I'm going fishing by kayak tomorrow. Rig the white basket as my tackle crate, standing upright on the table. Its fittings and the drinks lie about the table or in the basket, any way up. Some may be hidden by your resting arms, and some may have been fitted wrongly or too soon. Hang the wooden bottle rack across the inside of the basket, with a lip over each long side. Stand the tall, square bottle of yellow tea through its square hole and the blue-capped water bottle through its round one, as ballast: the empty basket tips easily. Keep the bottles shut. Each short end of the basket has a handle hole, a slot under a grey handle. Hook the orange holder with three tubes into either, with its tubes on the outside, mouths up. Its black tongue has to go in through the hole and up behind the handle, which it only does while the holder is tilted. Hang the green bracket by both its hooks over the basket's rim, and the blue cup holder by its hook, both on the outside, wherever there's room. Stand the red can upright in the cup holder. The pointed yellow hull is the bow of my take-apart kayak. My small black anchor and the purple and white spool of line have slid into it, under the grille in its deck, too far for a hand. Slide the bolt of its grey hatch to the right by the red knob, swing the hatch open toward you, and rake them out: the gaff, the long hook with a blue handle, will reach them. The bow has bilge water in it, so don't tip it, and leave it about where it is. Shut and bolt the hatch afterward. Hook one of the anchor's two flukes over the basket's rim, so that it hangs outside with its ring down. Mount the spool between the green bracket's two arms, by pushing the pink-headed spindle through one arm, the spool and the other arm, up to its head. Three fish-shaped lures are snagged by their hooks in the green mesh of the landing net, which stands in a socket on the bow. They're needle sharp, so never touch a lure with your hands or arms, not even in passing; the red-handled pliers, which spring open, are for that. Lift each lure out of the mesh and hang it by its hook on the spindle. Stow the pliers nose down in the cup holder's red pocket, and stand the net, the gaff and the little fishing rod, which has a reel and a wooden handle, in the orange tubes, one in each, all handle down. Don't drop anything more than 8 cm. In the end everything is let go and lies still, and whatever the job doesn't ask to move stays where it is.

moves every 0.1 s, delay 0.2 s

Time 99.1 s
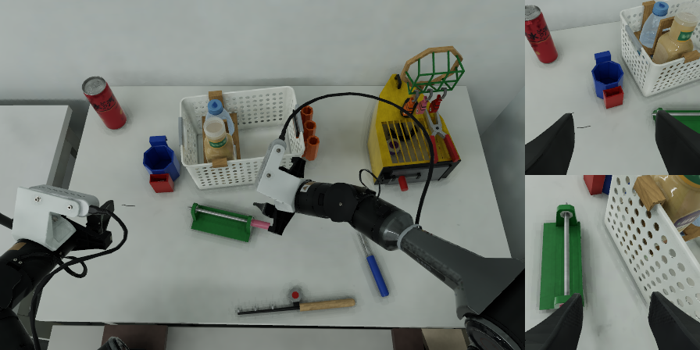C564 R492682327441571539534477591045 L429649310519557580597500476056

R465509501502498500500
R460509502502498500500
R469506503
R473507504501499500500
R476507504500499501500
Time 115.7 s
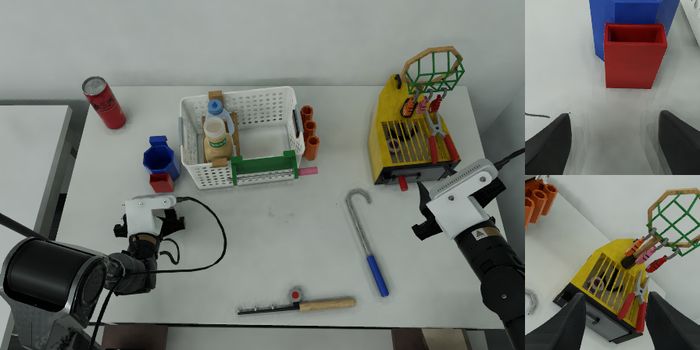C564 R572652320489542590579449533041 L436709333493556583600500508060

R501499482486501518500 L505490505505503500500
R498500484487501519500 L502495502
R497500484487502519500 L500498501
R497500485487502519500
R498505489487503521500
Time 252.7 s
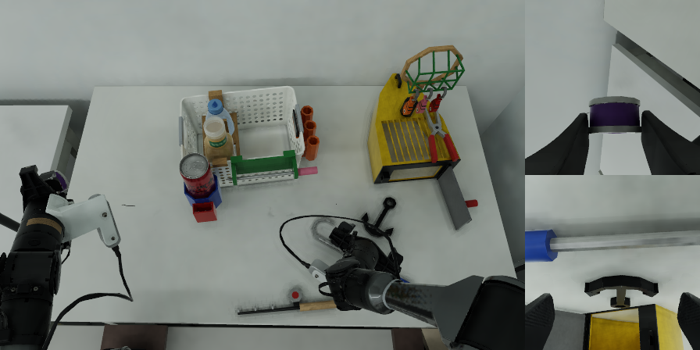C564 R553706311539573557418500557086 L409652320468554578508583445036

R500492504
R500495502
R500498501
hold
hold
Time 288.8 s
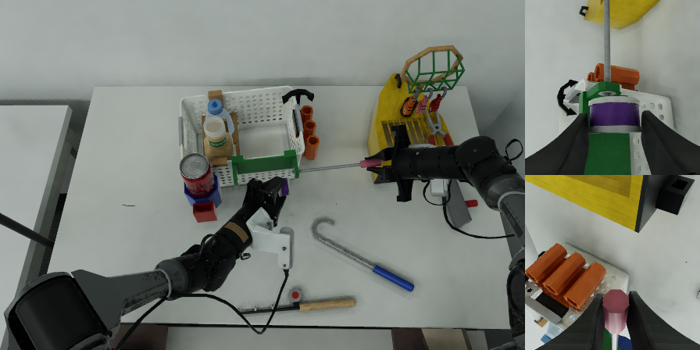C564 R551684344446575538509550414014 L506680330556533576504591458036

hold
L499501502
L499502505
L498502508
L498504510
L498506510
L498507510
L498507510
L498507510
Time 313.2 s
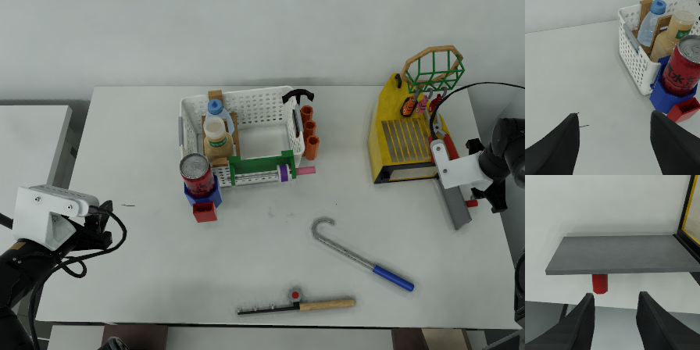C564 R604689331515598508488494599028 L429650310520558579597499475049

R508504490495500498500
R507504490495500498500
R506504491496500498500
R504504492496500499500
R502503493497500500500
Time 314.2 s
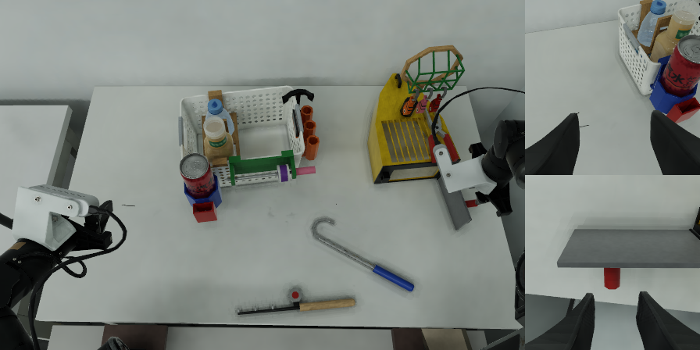C564 R606691329517598504488498599028 L429650310520558579597499475049

hold
R501508501
R503517501
R504522502
R505522504
R504518505
R504514505
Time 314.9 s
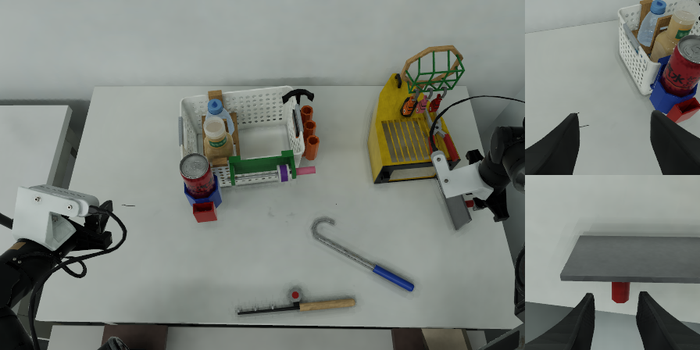C564 R606696327516599502488500599028 L429650310520558579597499475049

R503511505
R503509504
R502507504
R502507504
R502508504
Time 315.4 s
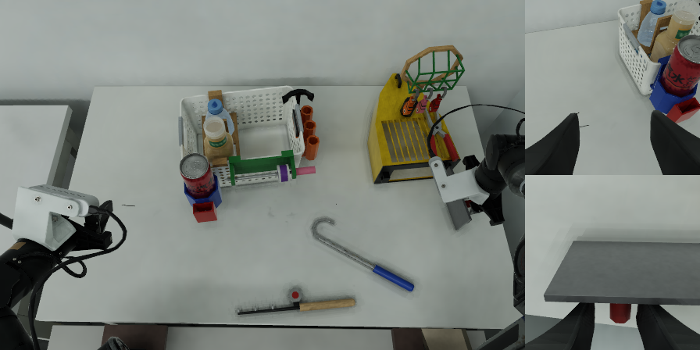C564 R607701328517599502487500599028 L429650310520558579597499475049

R502508504
R502505503
R501502503
R501500503
R501500504
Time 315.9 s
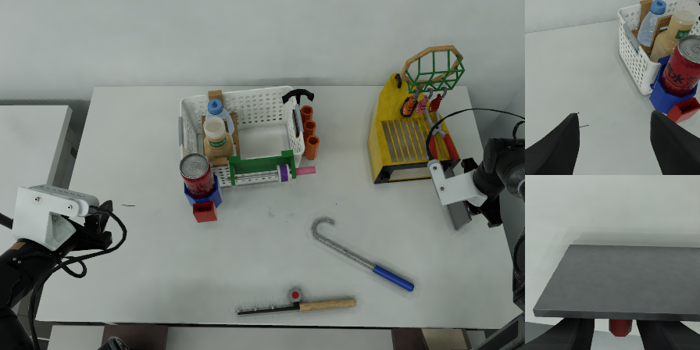C564 R608704328517599502487500599028 L429650310520558579597499475049

R501500504
R501500504
R501500503
R500499502
hold
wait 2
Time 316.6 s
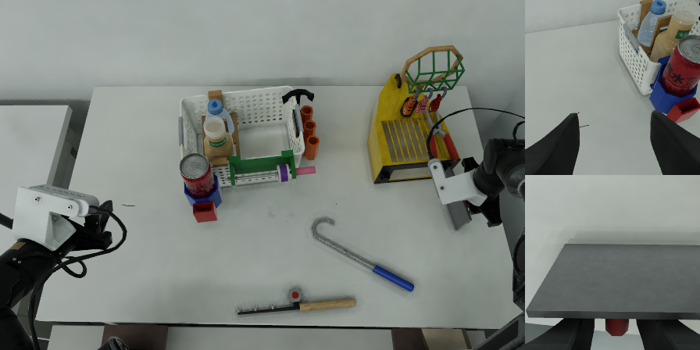C564 R608704328517599503488499599028 L429650310520558579597499475049

R500500500500500500482
R500500500500501500482
R500500500500501500491
hold
hold
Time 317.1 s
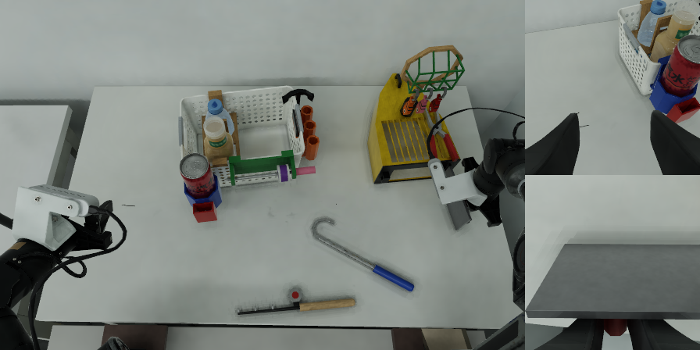C564 R608704328517599503488499599014 L429650310520558579597499475049

hold
R495500498500506501506
R491500497500512503500
R487500496500518504500
R484500496500521505500
R483500496501522506500
R482500496501523506500
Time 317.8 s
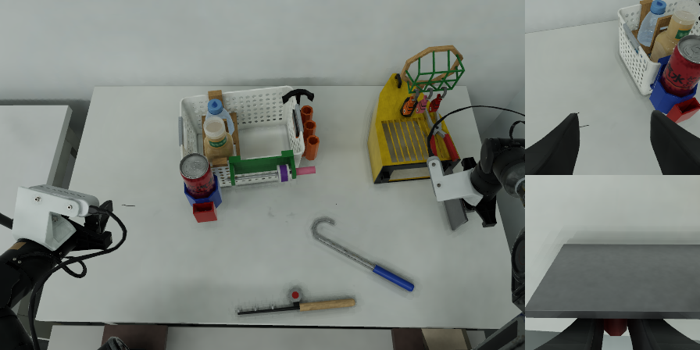C564 R606704328516599501497499600015 L429650310520558579597499475049

R482500497501523507500
R482500498502523507500
R482500500502523506500
R481500501502523506500
R481500501502523506500
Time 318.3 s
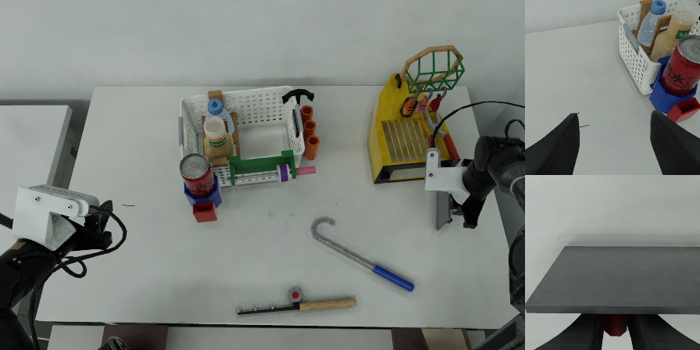C564 R599704327510600498527499596015 L429650310520558579597499475049

R481500501502522506500
R482500503503522506500
R482500503503522506500
R482499505504523506500
R482499506504523506500
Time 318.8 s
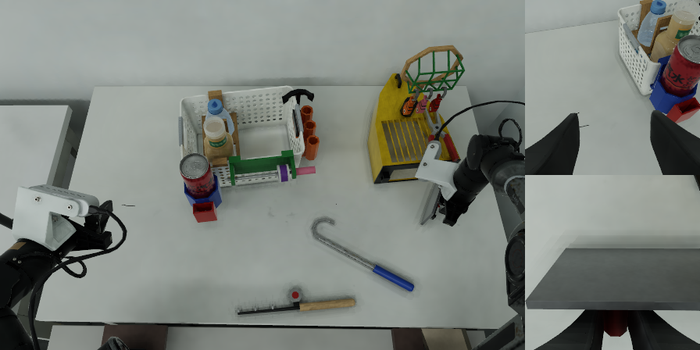C564 R593704327505600498552499586015 L429650310520558579597499475049

R482500507504523506500
R483500507504523506500
R484499508505522505500
R484499509505522505500
R485499510505522505500
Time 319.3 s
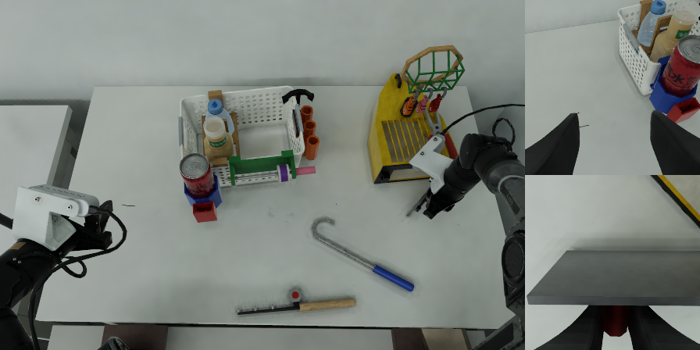C564 R588704329500600501571499570015 L429650310520558579597499475049

R485499511505523505500
R486499512505522505500
R487499512505521505500
R489499511505519504500
R490499511505517504500
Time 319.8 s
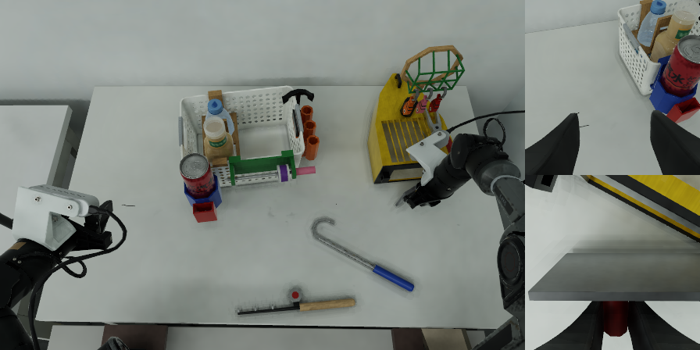C564 R583704332498600507587498549015 L429650310520558579597499475049

R491499510504516503500
R492499510504515503500
R493499510504515503500
R492499510504515503500
R494499508503511503500
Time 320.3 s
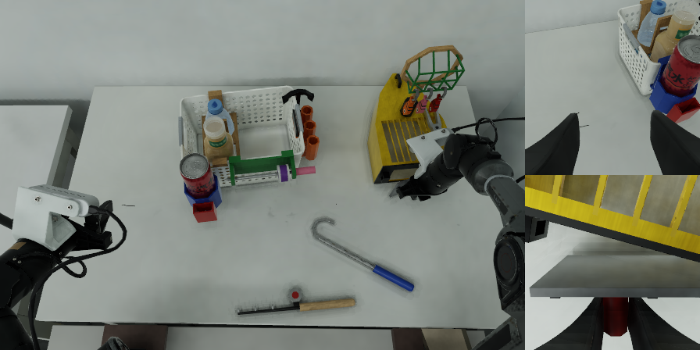C564 R580704336498599512595498530015 L429650310520558579597499475049

R495499508503511502500
R494499509503512502500
R495499508502510502500
R495499508503511502500
R495499509503512502500
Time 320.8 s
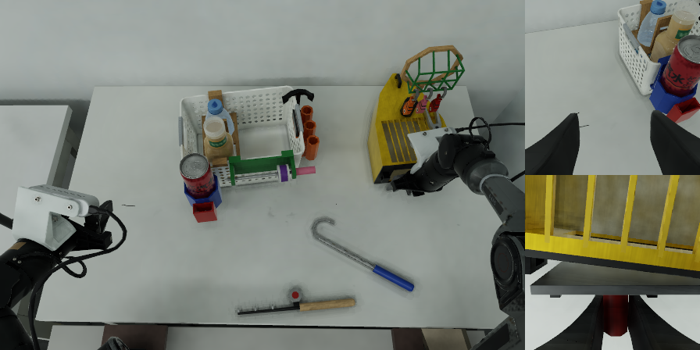C564 R579704338499599515598498519015 L429650310520558579597499475049

R496499508503510502500
R497499505502507502500
R498499504501504502500
R498499503501503502500
R498499503501503502500
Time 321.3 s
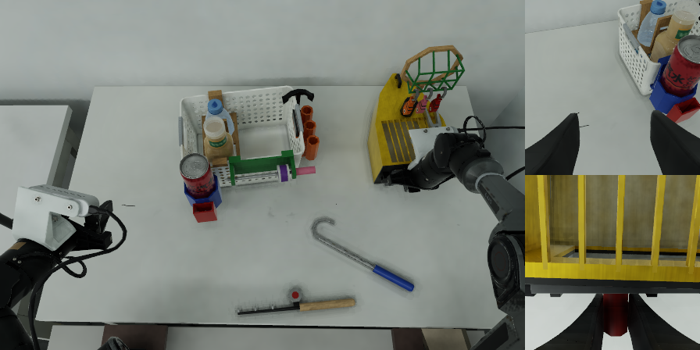C564 R578704340500599517599498510015 L429650310520558579597499475049

R498499503501503501500
R499499502
R499499502
R499499501
hold
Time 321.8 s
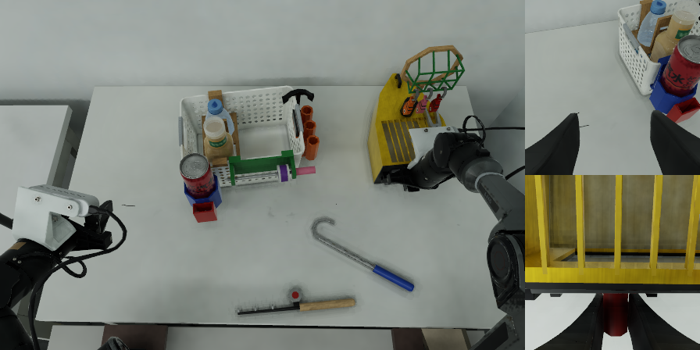C564 R578704340500599517600499508015 L429650310520558579597499475049

R500499501501500501490
hold
hold
hold
hold
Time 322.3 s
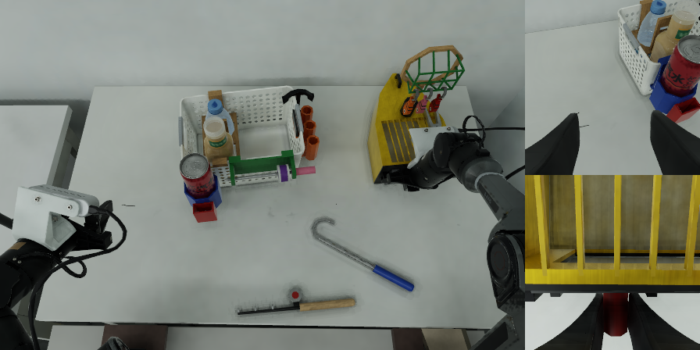C564 R578704341500598517600499508014 L429650310520558579597499475049

R498501500
R497503500
R494503499
R492503499
R489502498
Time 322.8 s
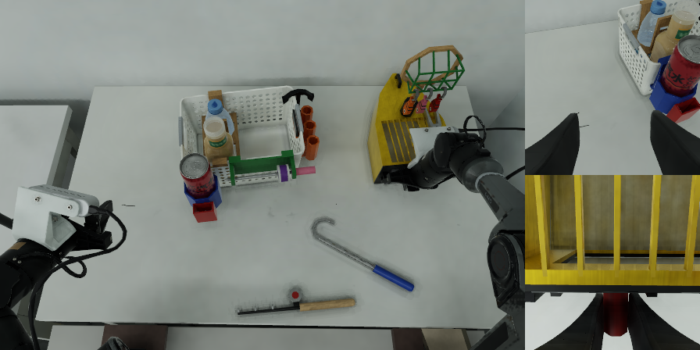C564 R578704341499598518600499508014 L429650310520558579597499475049

R487502498
R488503498
R488503498
R487503498
R488502498
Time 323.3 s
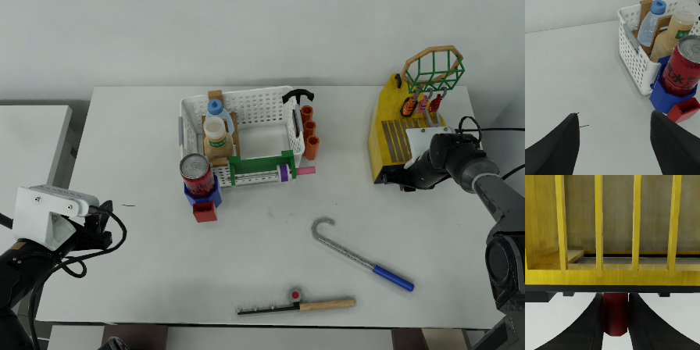C564 R575704340499598518600499508014 L429650310520558579597499475049

R491502498
R494503499
R495502499
R495502499
R496502499
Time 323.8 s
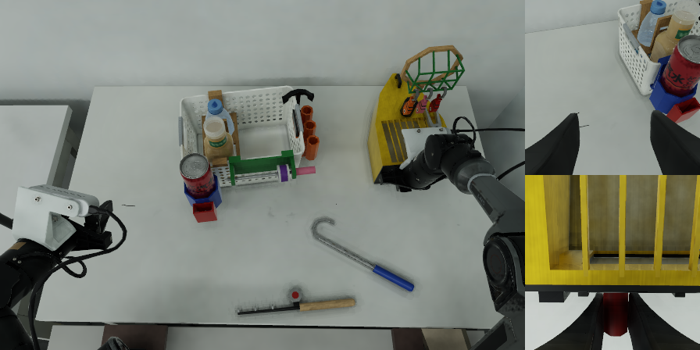C564 R573704340499598518600499508014 L429650310520558579597499475049

R496502499
R497502499
R497502499
R498502499
R498502499
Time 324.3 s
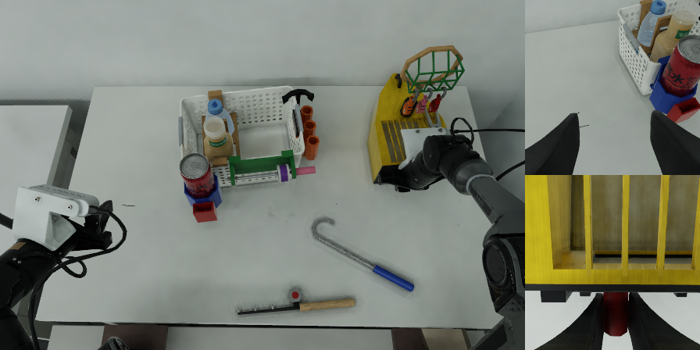C564 R573704340500598519600499507014 L429650310520558579597499475049

R498502499
R498502499
R498502499
R498502499
R498502499
R499502499
R499502499
R499502499
R499500500499499500515
R500499500500499500515
R500499500500499500510
R504497501
R505483499
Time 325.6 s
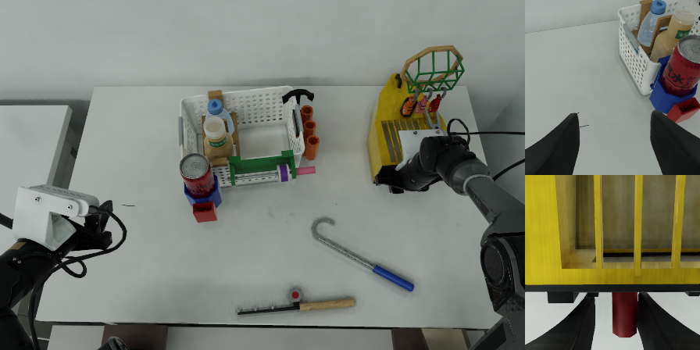C564 R571705340499598518600500505028 L429650310520558579597499475049

R507470497
R510464488501495497500
R512462481501492496500
R520472481505491494509
R527483481508490492509
